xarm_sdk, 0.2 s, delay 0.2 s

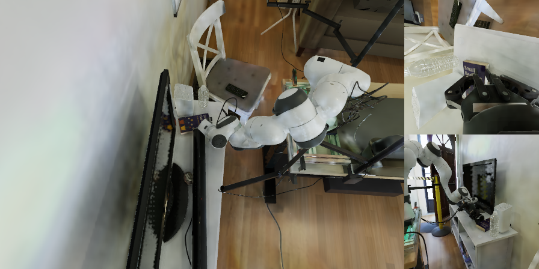R 512 11 45, 17 -64 -75, -19 72 -66, 27. Camera 500 713 1309, 3 -45 -89, -100 -7 0
arm.set_servo_cartesian([512.4, 11.3, 45.0, -138.4, 0.2, -165.5])
arm.set_gripper_position(263)

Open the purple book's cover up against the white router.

arm.set_servo_cartesian([508.6, 8.3, 58.3, -138.0, 0.1, -165.4])
arm.set_gripper_position(266)
